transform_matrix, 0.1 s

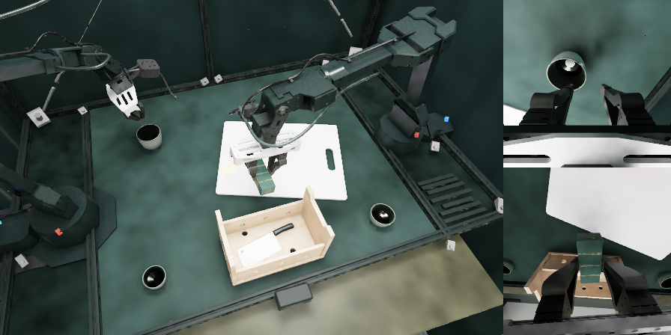R -74 -3 119, -1 9 -100, 6 -99 -9, 34. L 234 250 96, 6 -23 -97, 97 23 1, 40. Camera -461 150 705, 56 -19 -81, -31 -95 1
right matrix: 0.998 0.056 -0.005 -0.074 0.056 -0.994 0.095 -0.003 0.000 -0.095 -0.996 0.119; gripper: 0.034
left matrix: -0.217 0.974 0.059 0.234 0.946 0.225 -0.234 0.250 -0.241 0.005 -0.970 0.096; gripper: 0.040

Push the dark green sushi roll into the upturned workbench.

right matrix: 0.999 0.036 -0.002 -0.115 0.036 -0.991 0.132 0.011 0.003 -0.132 -0.991 0.116; gripper: 0.028
left matrix: -0.217 0.974 0.059 0.234 0.946 0.225 -0.233 0.250 -0.240 0.005 -0.971 0.096; gripper: 0.039
